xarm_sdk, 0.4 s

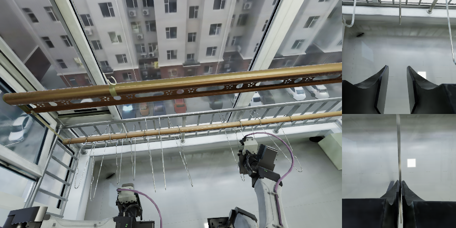R 244 -391 94, 68 1 -74, 2 -100 0, 3. L 129 115 76, 87 5 -50, 6 -100 1, 29. Camera -41 -64 859, 63 -1 -78, -5 -100 -3
right.set_servo_cartesian([243.9, -390.8, 93.6, 179.7, -42.6, 1.3])
right.set_gripper_position(25)
left.set_servo_cartesian([129.4, 115.5, 76.2, 178.8, -60.3, 4.7])
left.set_gripper_position(286)

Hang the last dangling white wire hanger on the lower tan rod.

right.set_servo_cartesian([244.9, -392.3, 93.4, 179.3, -42.6, 1.3])
right.set_gripper_position(0)
left.set_servo_cartesian([129.5, 115.6, 76.2, 179.0, -60.5, 4.5])
left.set_gripper_position(294)
